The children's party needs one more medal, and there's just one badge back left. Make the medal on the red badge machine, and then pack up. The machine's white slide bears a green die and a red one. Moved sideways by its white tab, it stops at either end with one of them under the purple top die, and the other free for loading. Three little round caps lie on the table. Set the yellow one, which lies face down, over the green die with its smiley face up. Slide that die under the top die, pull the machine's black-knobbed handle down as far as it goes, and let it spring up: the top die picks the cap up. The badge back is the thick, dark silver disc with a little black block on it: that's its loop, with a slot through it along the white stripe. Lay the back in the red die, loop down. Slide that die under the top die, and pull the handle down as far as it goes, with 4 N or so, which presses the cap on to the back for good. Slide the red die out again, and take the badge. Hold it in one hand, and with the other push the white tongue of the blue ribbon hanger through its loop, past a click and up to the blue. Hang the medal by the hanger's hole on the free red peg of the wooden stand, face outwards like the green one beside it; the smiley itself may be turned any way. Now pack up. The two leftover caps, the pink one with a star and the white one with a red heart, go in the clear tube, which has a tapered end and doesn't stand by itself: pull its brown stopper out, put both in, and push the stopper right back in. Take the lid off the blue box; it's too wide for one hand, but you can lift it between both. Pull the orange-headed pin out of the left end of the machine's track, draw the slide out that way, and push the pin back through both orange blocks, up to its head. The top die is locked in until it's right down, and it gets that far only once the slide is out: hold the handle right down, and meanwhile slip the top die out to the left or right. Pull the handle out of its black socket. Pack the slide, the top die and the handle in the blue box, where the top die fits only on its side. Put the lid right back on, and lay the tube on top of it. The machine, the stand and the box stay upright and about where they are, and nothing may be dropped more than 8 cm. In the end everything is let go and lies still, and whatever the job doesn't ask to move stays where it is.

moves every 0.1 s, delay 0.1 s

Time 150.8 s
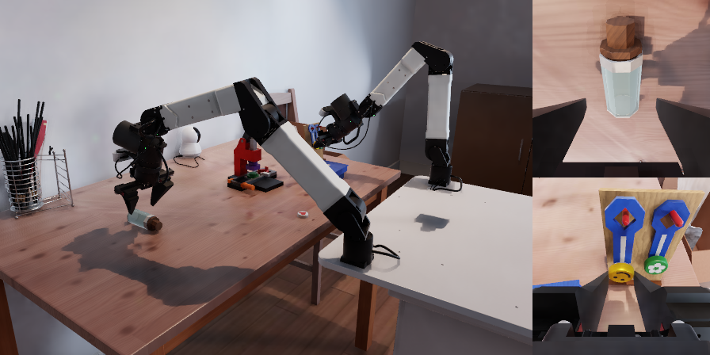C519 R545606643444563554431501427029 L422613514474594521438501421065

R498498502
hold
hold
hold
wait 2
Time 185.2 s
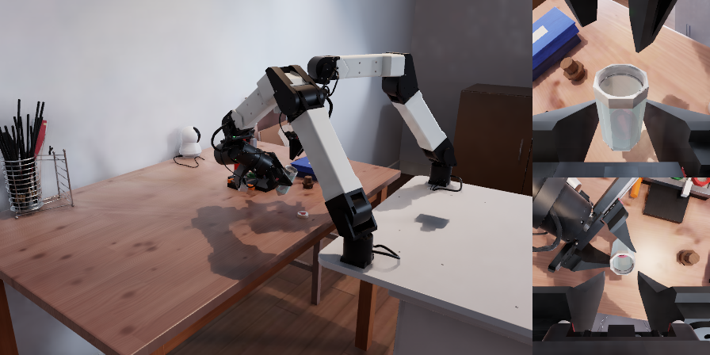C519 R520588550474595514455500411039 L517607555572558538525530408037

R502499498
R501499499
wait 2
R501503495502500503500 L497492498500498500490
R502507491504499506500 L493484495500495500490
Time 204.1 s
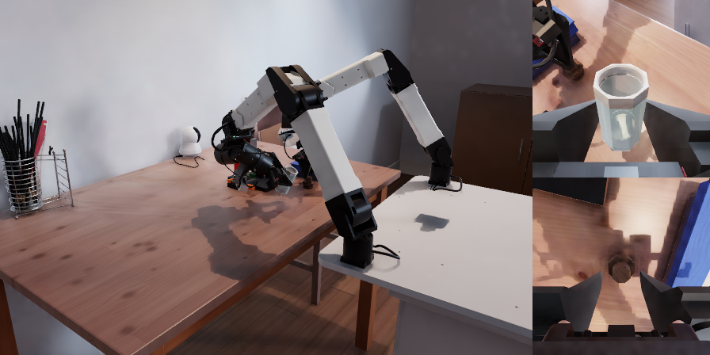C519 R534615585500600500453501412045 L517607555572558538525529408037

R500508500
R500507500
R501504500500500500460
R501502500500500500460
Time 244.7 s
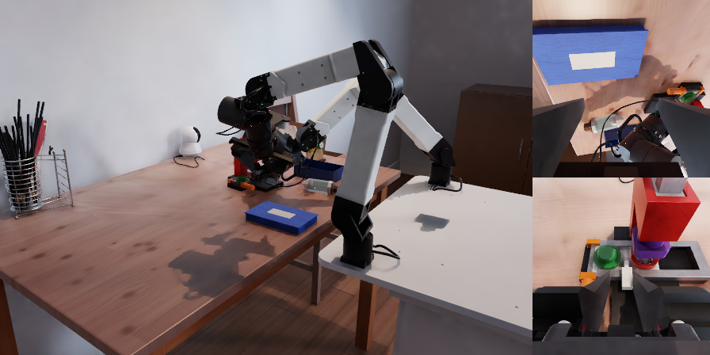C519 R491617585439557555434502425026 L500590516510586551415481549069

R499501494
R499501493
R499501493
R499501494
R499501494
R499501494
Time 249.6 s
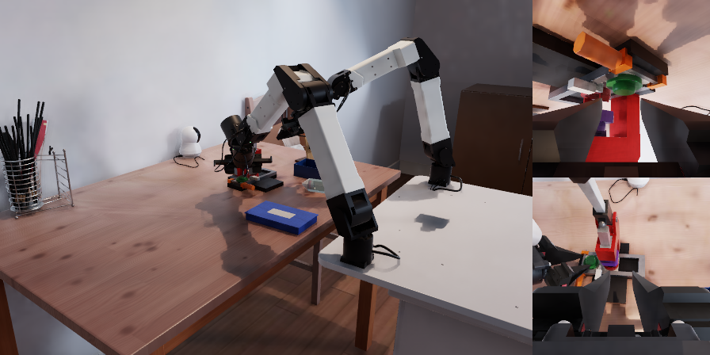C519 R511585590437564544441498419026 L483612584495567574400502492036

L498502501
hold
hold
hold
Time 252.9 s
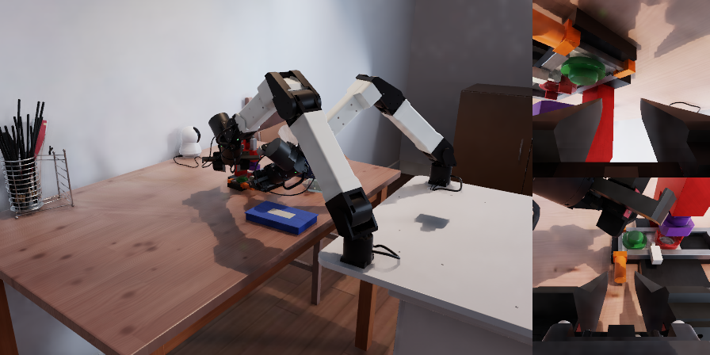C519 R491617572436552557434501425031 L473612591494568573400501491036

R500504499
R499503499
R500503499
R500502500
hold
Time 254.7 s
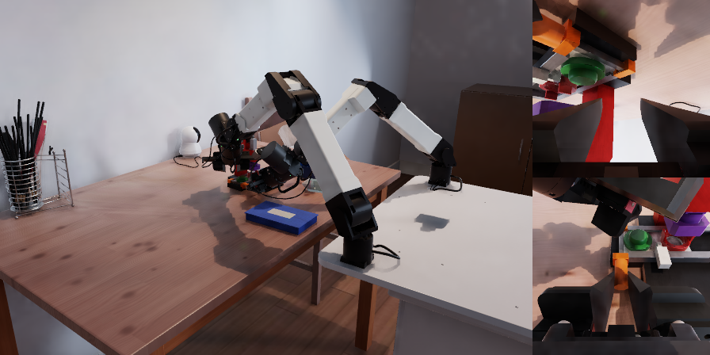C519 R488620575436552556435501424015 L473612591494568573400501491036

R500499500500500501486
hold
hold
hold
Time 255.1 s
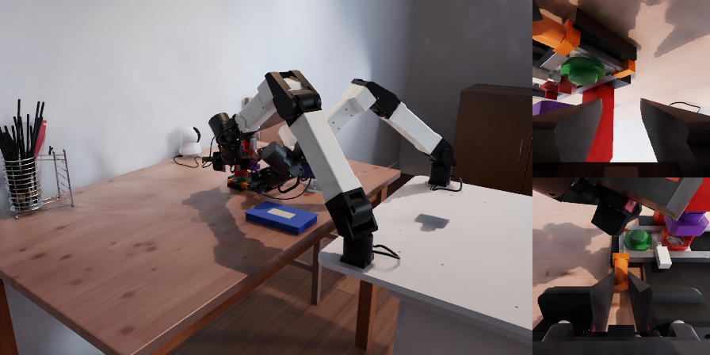C519 R488620575435552556435501424015 L473612591494568573400501491036

hold
R501500499
R502501499
R505501497
R507501495
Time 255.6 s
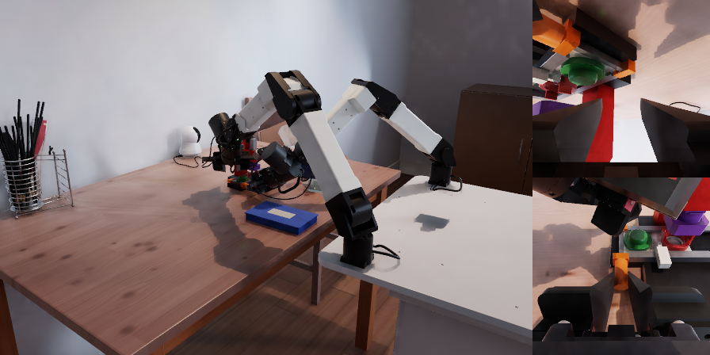C519 R488620575435551556435500424015 L473612591494568573400501491036

R511501491
R513501489
R516501487
R517501487
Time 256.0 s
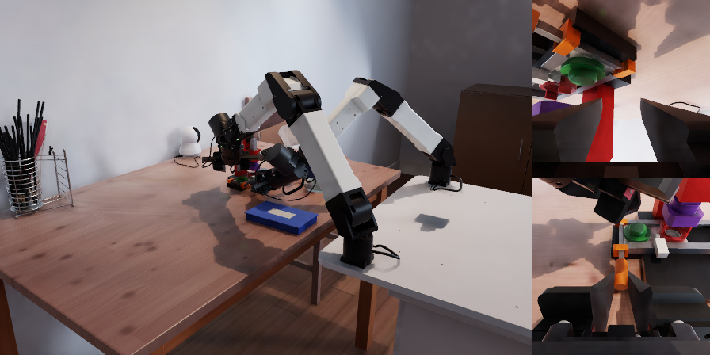C519 R491621572435551556435500424015 L473612591494568573400501491036

R518501486
R518501486
R517500487
R514500489
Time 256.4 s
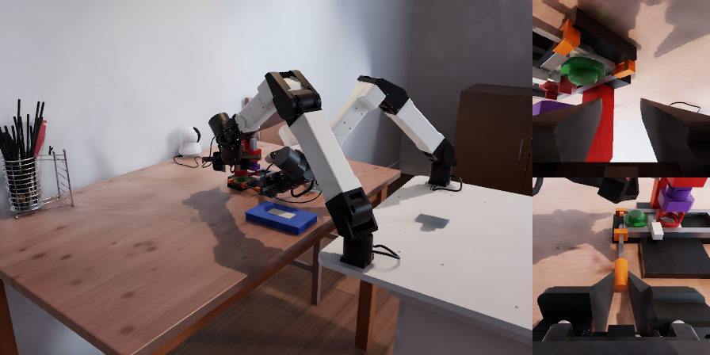C519 R497621567435551556435500424015 L473612591494568573400501491036

R512500491
R508499494
R507499495
R507499495
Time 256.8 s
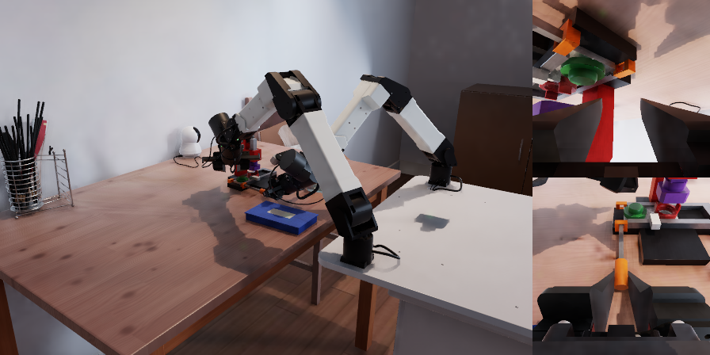C519 R500621564435552556435500424015 L473612591494568573400501491036

R508499495
R508498495
R508497496
R506496498
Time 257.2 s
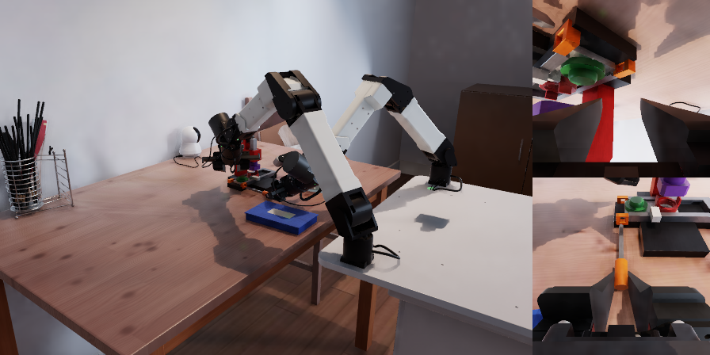C519 R503622562435552555436500423015 L473612591494568573400501492036

R504496500
R502496502
R502496502
R502497501
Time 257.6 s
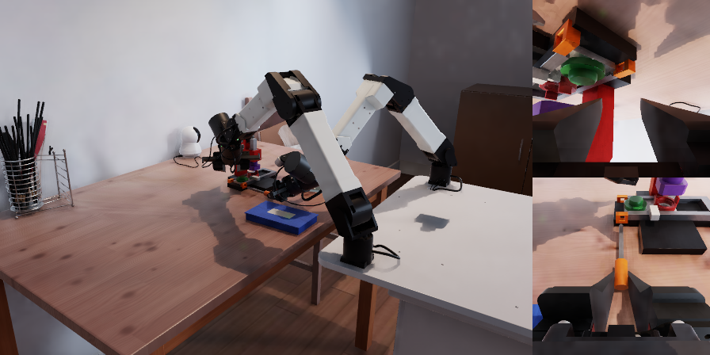C519 R503621561435552555435500424015 L473612591494568573400501492036

hold
hold
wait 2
L506497494
L511495489
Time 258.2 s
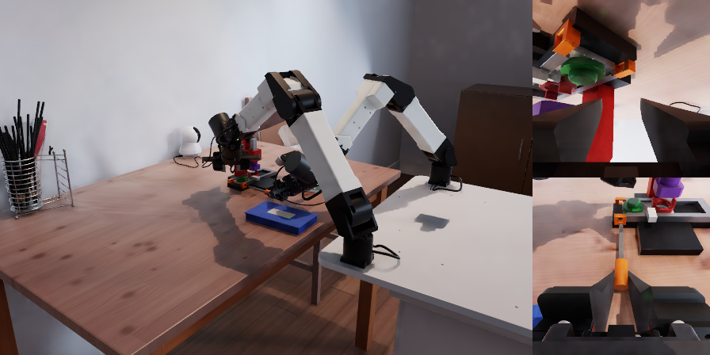C519 R504621562435551556435501424015 L474612590495568573400501492036

L509494492
L508497496
L510501497
L509502497
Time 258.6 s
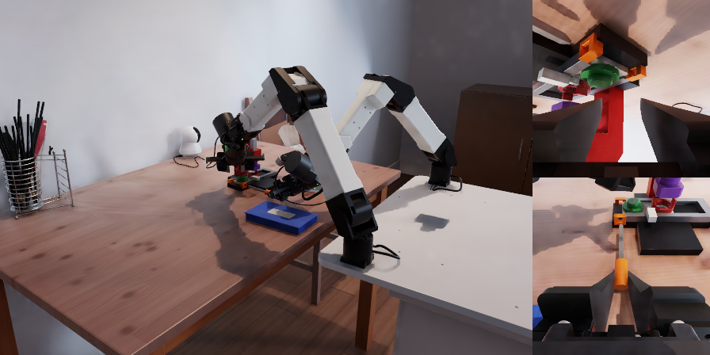C519 R504621562435551556435501424015 L477611586495568573400501492036

L507501499
L505501498
L506501498
L505500498
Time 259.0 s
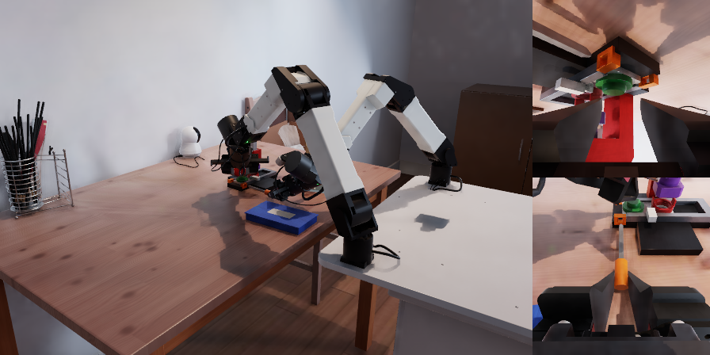C519 R504621562435551556435501424015 L481613585495568573400501492036

L504500500
hold
hold
hold
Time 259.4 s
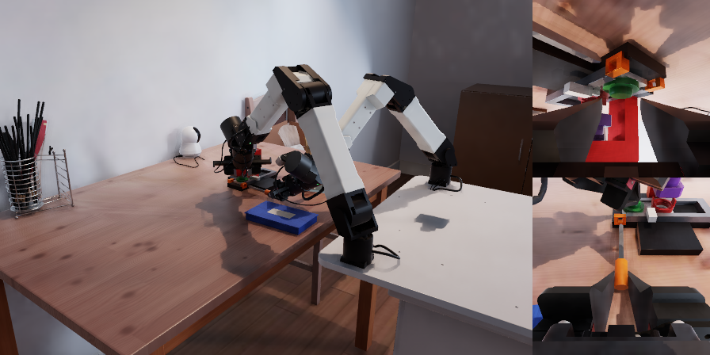C519 R504621562435551556435501424015 L482613585495568573400501492036

hold
hold
hold
hold
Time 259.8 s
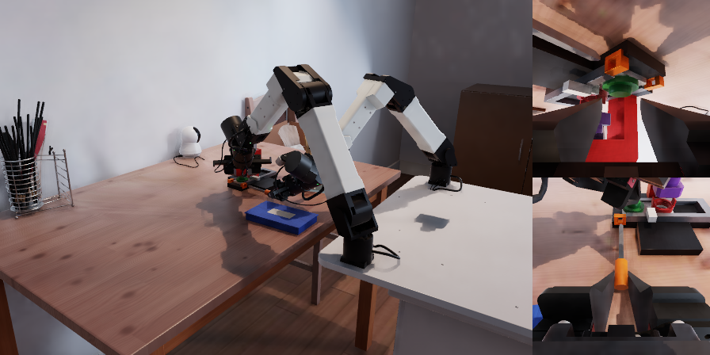C519 R504621562435551556435501424015 L482613585494568574400500492036

hold
L500502502
L500504504
L500504504
L499505504
L499506505
L499506505
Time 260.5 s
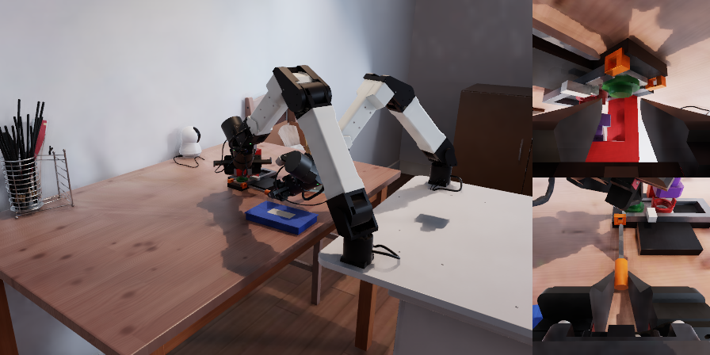C519 R504621562435551556435501424015 L482614586494567574400500492036

L499506505
L499507505
L499506503
L500507502
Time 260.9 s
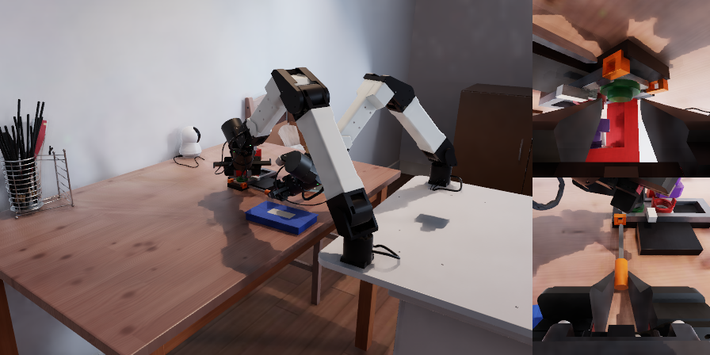C519 R504621562435551556435501424015 L482615588494567574400500492036

L499508502
L499507502
L500508501
L500511499
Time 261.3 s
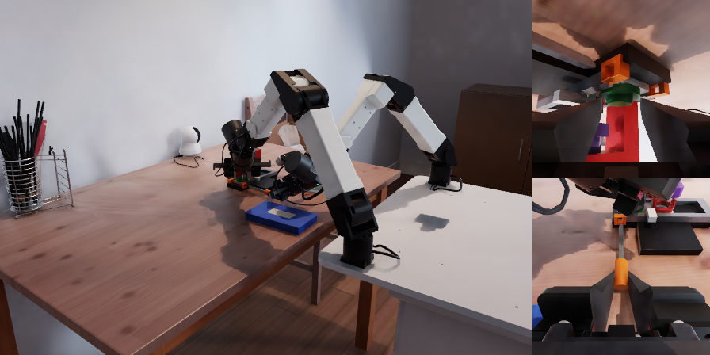C519 R504621562435551556435501424015 L481616589494567574400500492036

L500511499
L501511498
L501511496497500499500
L501511496497500499500
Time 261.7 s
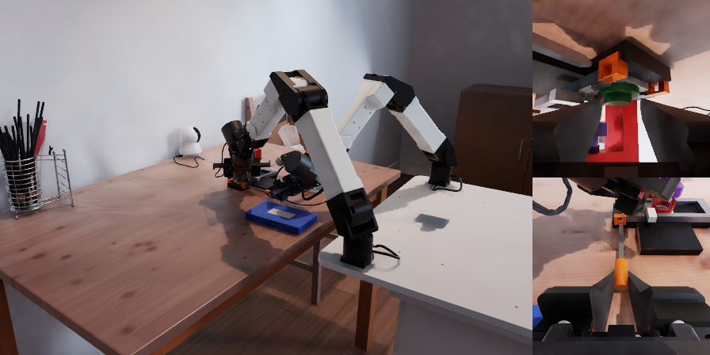C519 R504621562435551556435501424015 L481616589493565575400500492036

L502511496497500499500
L502511496497500499500
L500500500500500500500
L500500500
hold
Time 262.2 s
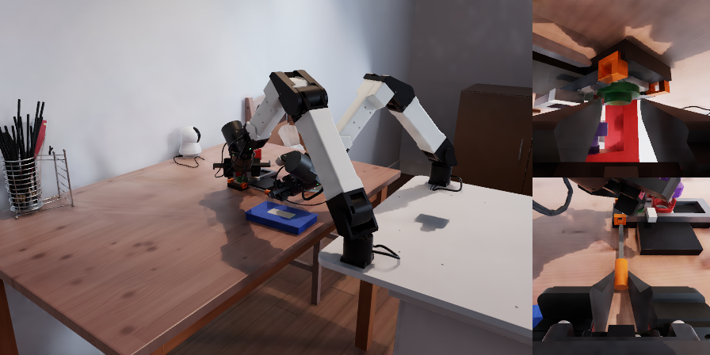C519 R504621562435551556435501424015 L481616590494565576400500492036

hold
L500501498498499499500
L500501497496499498500
L501501497497500498464
L501501498498500499464
L499501498499499500476
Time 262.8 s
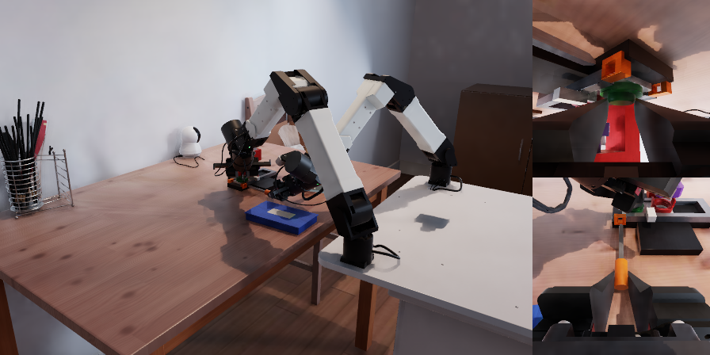C519 R504621562435551556435501424015 L482616589495567574400501492024

L499501498499499500477
L499501498499499500477
L499501498
L499501498
L499501498
hold
L496501496
L494501493
L492501489
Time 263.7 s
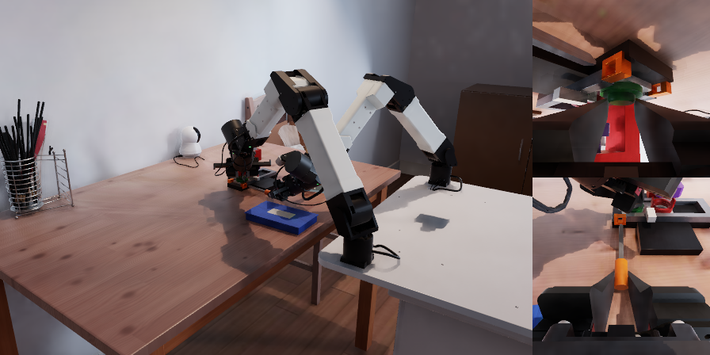C519 R504621562435551556435501424015 L482616589495567574400501492024

L489501486
L486501483
L485501481
L483501479
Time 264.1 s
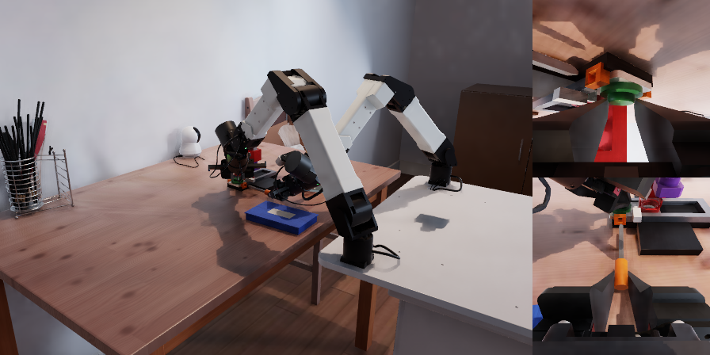C519 R504621562435551556435501424015 L477616584494567574400501491024

L483501479
L483501479
L483501479
L483501480
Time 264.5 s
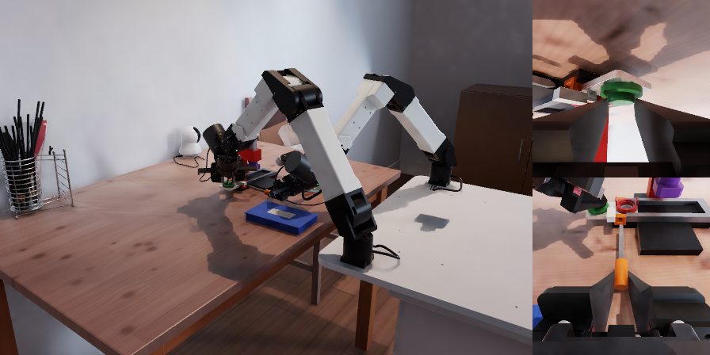C519 R504621562435551556435501424015 L471616577495567574400502491024

L482501478
L487500484
L488497486
L490495490
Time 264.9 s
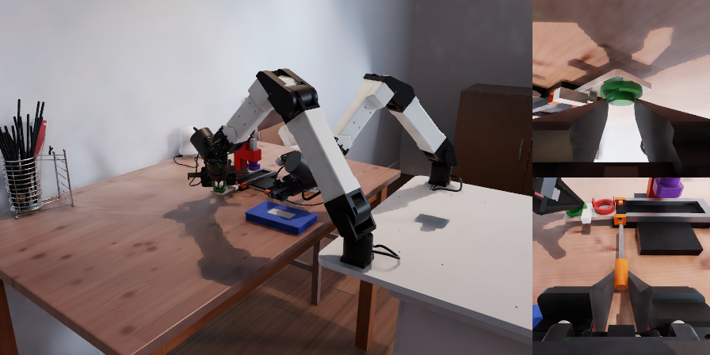C519 R504621562435551556435501424015 L465617569495568573401503490024

L492494492501502503490
L493483495502502502490
L495469501504503502490
L497470505505504502490
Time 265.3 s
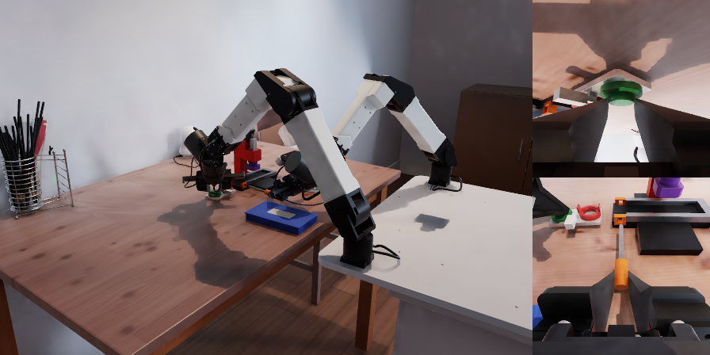C519 R504621562435551556435501424015 L462617564494571570401503488024

L499479508506504502490
L501488508505503501490
L501488508506503501490
L500488508506503501490
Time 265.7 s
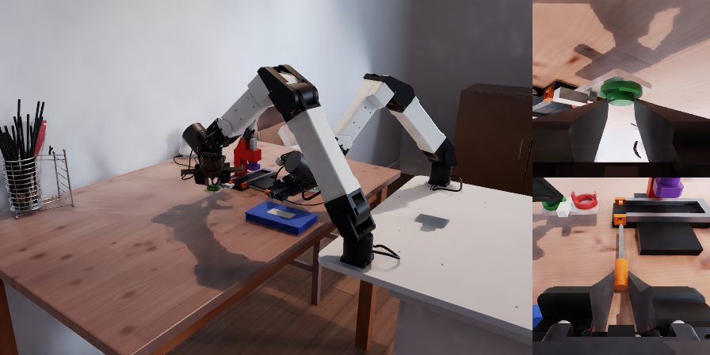C519 R504621562435551556435501424015 L462614564493571570401502489024

L500488508506503502490
L500489507505503502490
L499492505503502502490
L500495503
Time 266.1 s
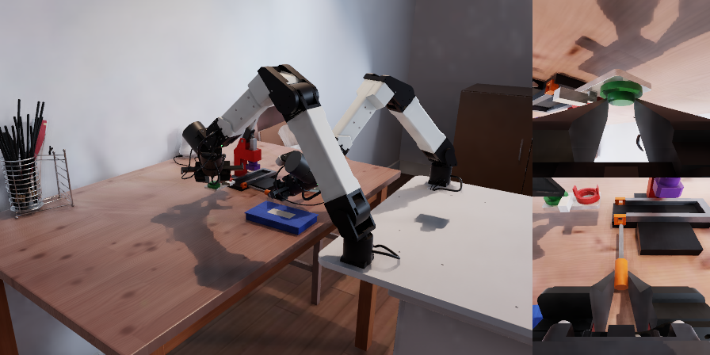C519 R504621562435551556435501424015 L462612565494569573400501491024

L499498501
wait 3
R497500502
R495500504
R495500504
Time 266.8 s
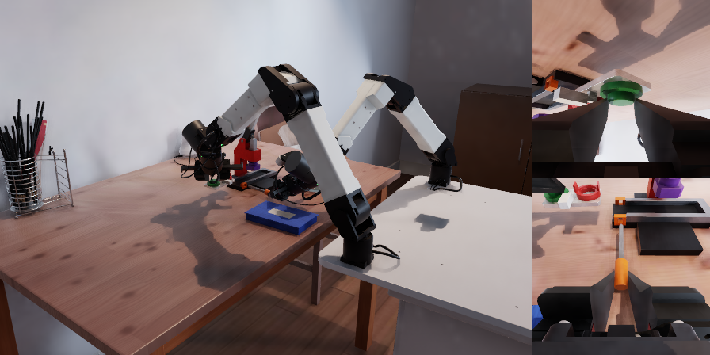C519 R503620562435551556435500424015 L462611566494568573400501492024

R494501504
R493502504
R493503505
R494505505
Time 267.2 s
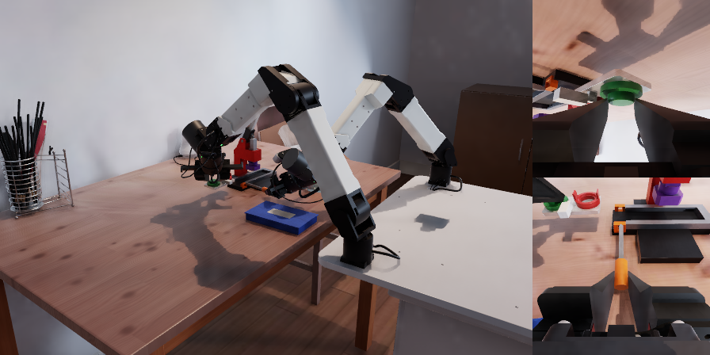C519 R501619564435551557434500425015 L462611566494568573400501492024

R494505504
R494505504
R494506504
R493506504
